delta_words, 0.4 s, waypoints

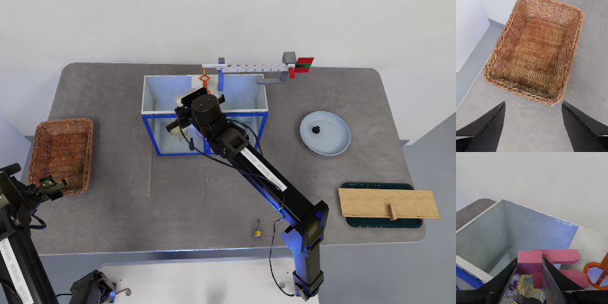R -90 685 469, -49 42 76, 84 -1 55, 21. L -460 752 232, -28 78 56, 89 0 45, 53. Camera 1002, 4 91 42, 100 -5 0

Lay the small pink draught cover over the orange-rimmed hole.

R right 11 down 8 away 3 tipaway 1 close 21 L right 0 tipaway 0 close 1
